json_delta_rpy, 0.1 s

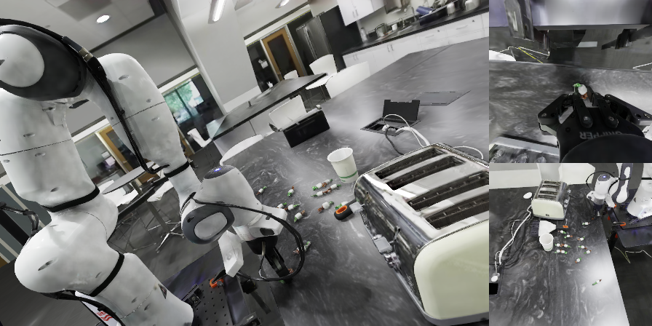R 323 -25 16, 0 0 -100, 4 100 0, 27. Camera 309 -533 512, 13 94 -31, 84 -27 -47

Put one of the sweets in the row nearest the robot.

{"arm": {"rotation": {"roll": 0.0, "pitch": -0.1, "yaw": -0.3}, "grip": 0.48}}
